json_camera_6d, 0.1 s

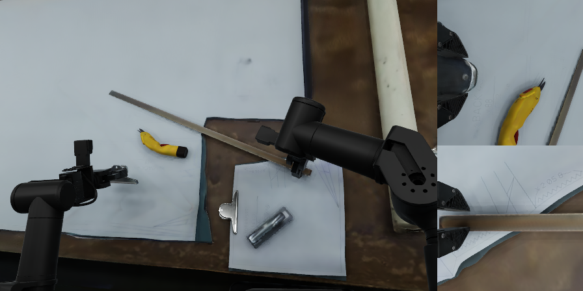R 266 73 972, 24 41 88, 47 -84 26, 24. L -354 92 1049, 19 -9 98, 98 -6 -20, 52. Camera 990, -22 -40 -89
{"right": {"position": [0.266, 0.073, 0.972], "rotation": [-0.847, -0.357, 0.393, 0.475, -0.841, 0.260], "gripper": 0.024}, "left": {"position": [-0.354, 0.092, 1.049], "rotation": [-0.081, -0.994, -0.075, 0.979, -0.065, -0.195], "gripper": 0.052}}

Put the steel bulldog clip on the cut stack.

{"right": {"position": [0.272, 0.070, 0.965], "rotation": [-0.746, -0.515, 0.422, 0.629, -0.753, 0.194], "gripper": 0.000}, "left": {"position": [-0.287, 0.094, 1.034], "rotation": [-0.050, -0.996, -0.080, 0.975, -0.031, -0.221], "gripper": 0.010}}
